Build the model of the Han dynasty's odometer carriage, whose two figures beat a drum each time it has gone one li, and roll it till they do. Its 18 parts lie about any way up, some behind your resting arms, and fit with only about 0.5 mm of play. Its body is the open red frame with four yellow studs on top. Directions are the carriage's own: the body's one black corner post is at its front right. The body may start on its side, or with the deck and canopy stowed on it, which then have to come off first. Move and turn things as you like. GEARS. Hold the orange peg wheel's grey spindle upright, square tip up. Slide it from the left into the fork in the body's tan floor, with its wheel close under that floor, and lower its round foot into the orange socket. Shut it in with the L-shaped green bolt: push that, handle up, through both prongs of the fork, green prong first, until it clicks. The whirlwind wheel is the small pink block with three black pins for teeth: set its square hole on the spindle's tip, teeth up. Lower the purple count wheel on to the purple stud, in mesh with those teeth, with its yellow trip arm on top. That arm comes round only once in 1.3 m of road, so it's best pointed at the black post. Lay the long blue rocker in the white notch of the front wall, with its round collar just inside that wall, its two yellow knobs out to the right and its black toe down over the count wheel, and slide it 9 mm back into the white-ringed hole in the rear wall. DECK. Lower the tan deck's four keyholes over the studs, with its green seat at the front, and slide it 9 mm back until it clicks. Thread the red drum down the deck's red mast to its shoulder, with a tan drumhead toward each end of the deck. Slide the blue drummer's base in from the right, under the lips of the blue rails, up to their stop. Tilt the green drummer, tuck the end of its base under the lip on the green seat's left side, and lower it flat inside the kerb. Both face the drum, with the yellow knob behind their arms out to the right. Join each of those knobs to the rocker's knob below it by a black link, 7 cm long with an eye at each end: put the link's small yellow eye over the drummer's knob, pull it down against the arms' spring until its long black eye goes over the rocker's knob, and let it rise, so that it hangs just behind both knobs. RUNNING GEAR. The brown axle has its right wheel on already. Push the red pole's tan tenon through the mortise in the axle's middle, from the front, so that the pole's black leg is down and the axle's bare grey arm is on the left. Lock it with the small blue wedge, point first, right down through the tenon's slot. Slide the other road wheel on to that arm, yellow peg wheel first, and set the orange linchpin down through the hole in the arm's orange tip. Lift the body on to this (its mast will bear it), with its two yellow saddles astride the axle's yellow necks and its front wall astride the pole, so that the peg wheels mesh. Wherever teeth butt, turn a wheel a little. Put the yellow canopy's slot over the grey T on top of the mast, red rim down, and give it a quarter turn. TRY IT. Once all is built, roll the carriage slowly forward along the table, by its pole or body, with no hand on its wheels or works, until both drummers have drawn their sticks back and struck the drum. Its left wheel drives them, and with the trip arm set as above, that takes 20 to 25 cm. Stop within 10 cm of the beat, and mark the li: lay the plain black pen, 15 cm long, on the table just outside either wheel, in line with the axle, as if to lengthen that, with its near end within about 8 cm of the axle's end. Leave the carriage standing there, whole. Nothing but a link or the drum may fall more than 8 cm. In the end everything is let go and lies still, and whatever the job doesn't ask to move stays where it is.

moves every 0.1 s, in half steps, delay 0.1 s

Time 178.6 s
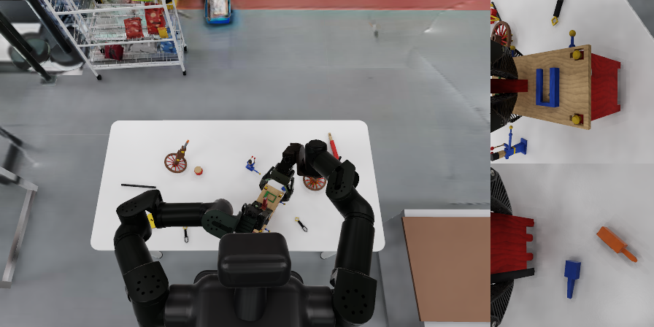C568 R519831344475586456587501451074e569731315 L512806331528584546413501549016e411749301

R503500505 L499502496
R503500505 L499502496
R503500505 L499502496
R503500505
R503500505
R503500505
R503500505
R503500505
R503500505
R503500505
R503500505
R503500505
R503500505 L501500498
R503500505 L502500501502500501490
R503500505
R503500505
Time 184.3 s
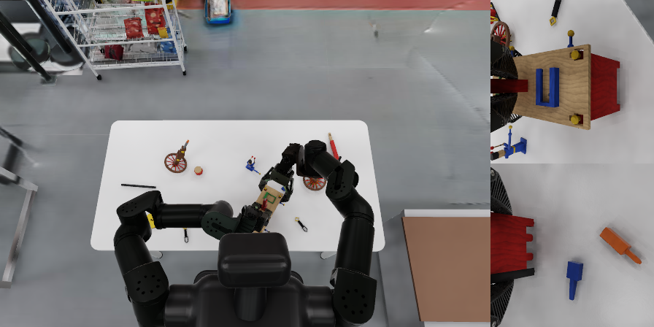C568 R519831343475586455587501451074e569731315 L512806330527584547413501549016e411750300

R506500508
R506500508
R506500508
R506500508
R506500508
R506500508
R506500508
R506500508
R504500507
R504500507
R504500507
R504500507
R505500506
R505500506
R505500506
R503500505
R503500505
R505500506
R505500506
R503500505
R503500505 L498500501
R505500506 L499500498
R503500505 L499502496
R503500505 L499500496
R503500505 L499498496
R503500505 L497500495
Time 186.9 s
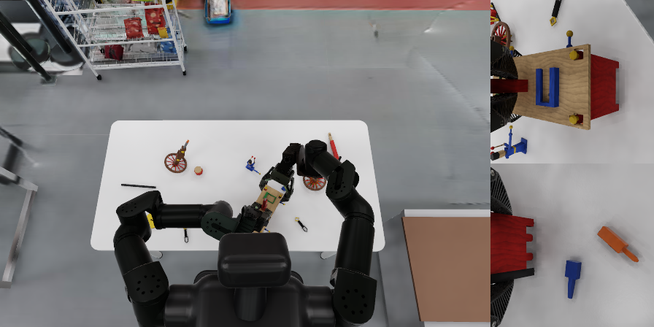C568 R519831344475586456587500451074e569731315 L512806330527584547413501549016e410750300

R505500506 L498500493
R505500506 L498502493
R504500507 L497504495
R504500507 L501502498
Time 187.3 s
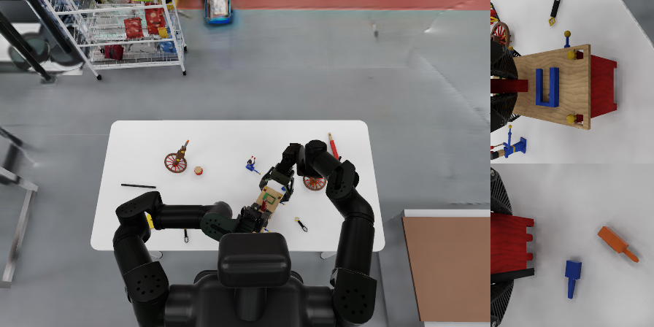C568 R519831344475586456587501451074e569731315 L511806329527584547413500549016e410750300

R505500506 L502500501
R505500506
R505500506
R505500506
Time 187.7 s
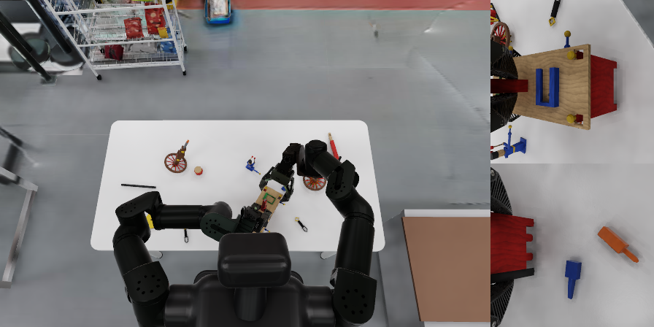C568 R519831344475586456587501451074e569731315 L511806329527584547413501549016e410750300

R505500506
R503500505
R503500505
R505500506
R505500506
R503500505
R503500505
R505500506
R503500505
R503500505
R503500505 L500500500501500498514
R503500505 L500500500501500498511
R503500505 L500500500500500500509
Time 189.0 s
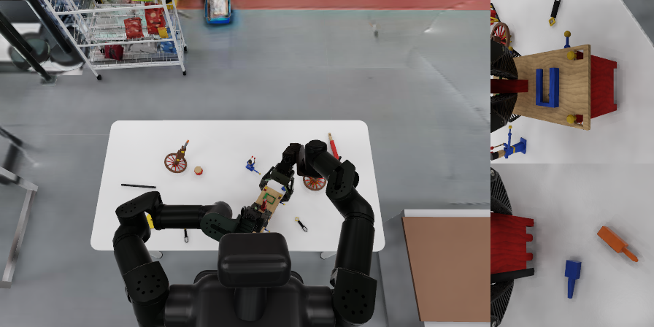C568 R519831344475586456587500451074e569731315 L512806329528584547413501550020e410750300

R503500505 L497500503
R503500505 L496500505
R503500505 L497500503
R503500505 L497500503
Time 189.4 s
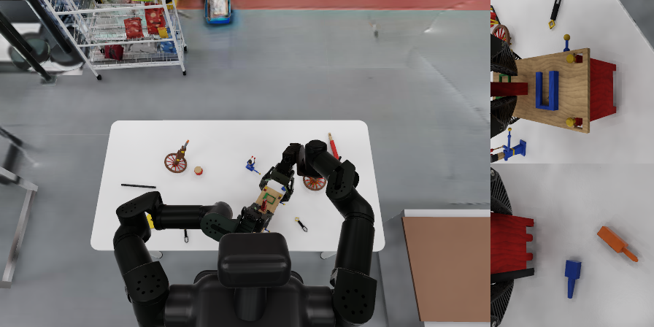C568 R519831344475586456587500451074e569731315 L512806329528584547413501550025e410750300

R503500505500502500514 L494492498
R503500505500502500514 L493486494
R504492507500500500512 L493476488
R500482506500498500507 L492470485
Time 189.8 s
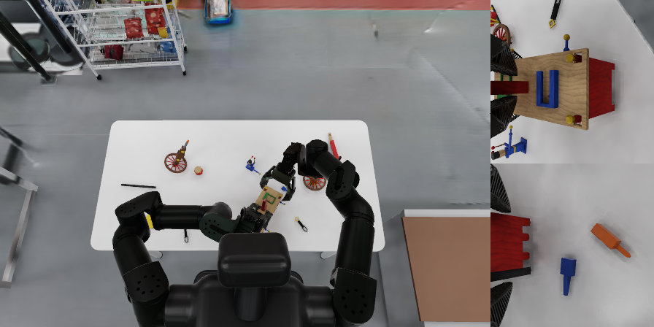C568 R521832345475586456587500450082e569731315 L511804328528584547413501550025e409749300

R501472513 L489462480
R501462517 L488456476
R502466515 L494470486
R499474512 L499488496
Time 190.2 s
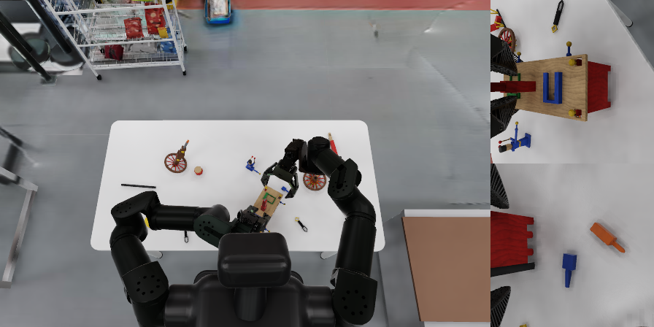C568 R523827347476587456587499450087e570729316 L509796324528584547413501550025e408748300

R496480507
R495480509
R497480510
R497480510
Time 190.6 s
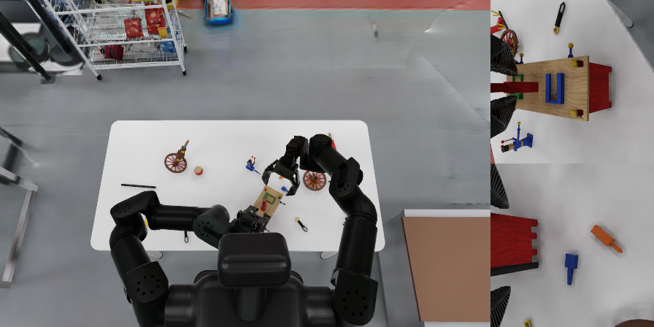C568 R523824348476587456587499451087e570728316 L509796324528584547413501550025e408747300

R498482508 Le496488505
R496486505 Le496488505
R495490503
R493492502
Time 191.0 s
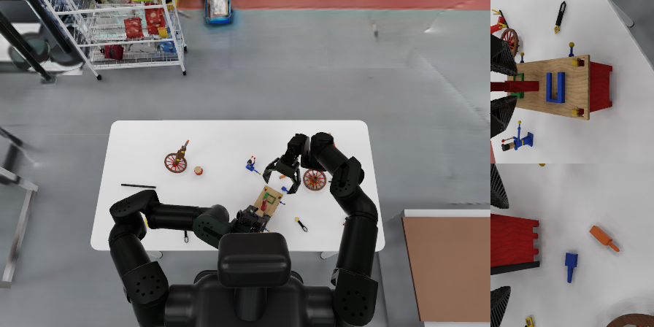C568 R524823349476587456587499450087e571727316 L509796324528584547413501549025e407746300

R491494502
R491494502
R492494500
R496496499
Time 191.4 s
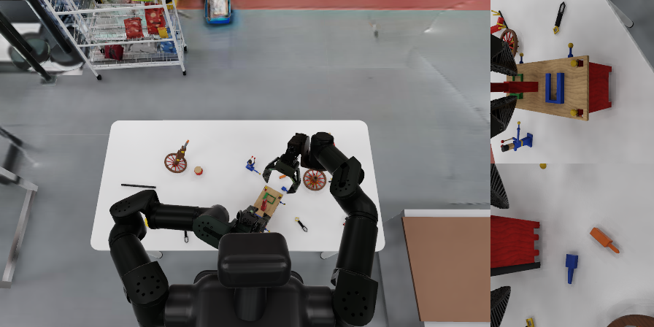C568 R523822350476587456587500450087e570727316 L509796324528584547413501550025e407746301

hold
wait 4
L491486495499504502500
L482472491499506504500
L465466507497514510500
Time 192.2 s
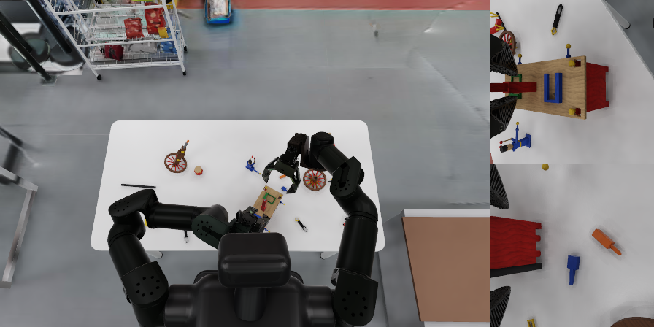C568 R523822349475586456587500451087e570727316 L507795322528585546414501551025e406744301

L453472518493522517500
L444480542494526519523
L443490552492528521523
L439500560492524521517
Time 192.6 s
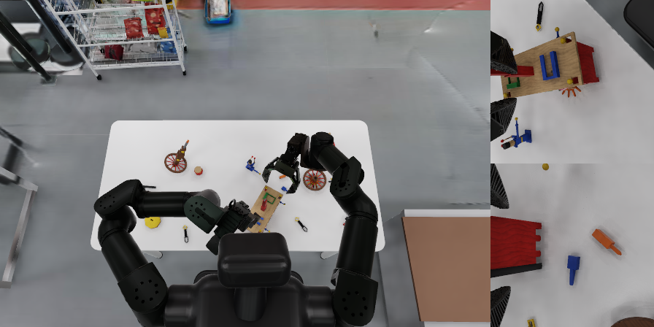C568 R523822349475586456587500451087e570727316 L498791325525590535425495566036e402733304

L443504561494524521506
L459504540496514513500
L464506540494514513500
L456514544491522516500
